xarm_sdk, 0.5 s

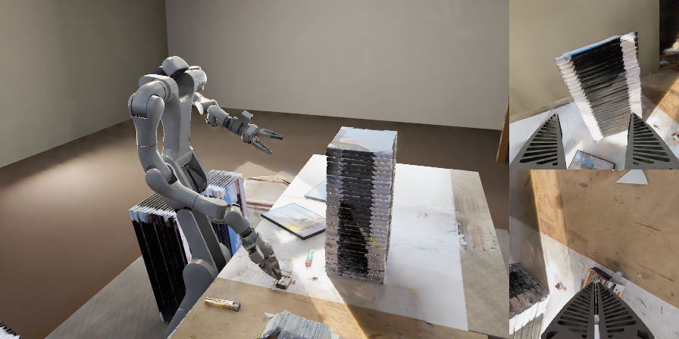R 513 -145 49, 50 20 -84, -78 -31 -54, 2. L 364 254 485, 94 -1 -35, -12 -95 -29, 119. Camera 967 -1663 1095, -32 88 -34, 94 35 0
right.set_servo_cartesian([512.6, -144.7, 49.3, -147.2, 0.4, -68.4])
right.set_gripper_position(15)
left.set_servo_cartesian([364.2, 254.5, 484.6, -140.1, -63.1, -43.7])
left.set_gripper_position(841)

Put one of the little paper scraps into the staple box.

right.set_servo_cartesian([514.7, -144.8, 51.0, -146.8, 0.2, -68.5])
right.set_gripper_position(0)
